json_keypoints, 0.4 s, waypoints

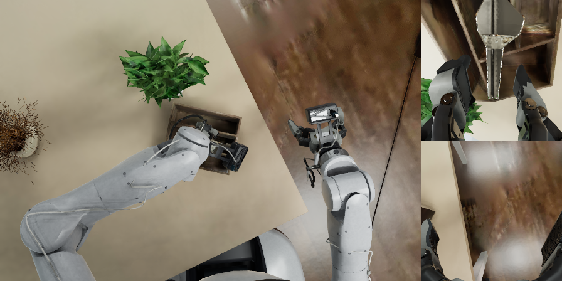R 453 -248 194, 79 11 -61, 12 -99 -2, 121. L 418 41 154, 17 -15 -97, -84 50 -22, 45. Camera 335 26 1375, 7 -1 -100, -10 -100 0
{"right": {"points": [358.7, -261.0, 267.3, 444.8, -178.5, 195.6, 461.6, -318.1, 193.2]}, "left": {"points": [398.0, 58.5, 271.1, 391.3, 57.4, 146.9, 445.7, 24.8, 161.3]}}

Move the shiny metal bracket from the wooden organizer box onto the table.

{"left": {"points": [399.9, 56.4, 255.6, 393.9, 55.4, 131.5, 447.6, 23.1, 145.8]}}
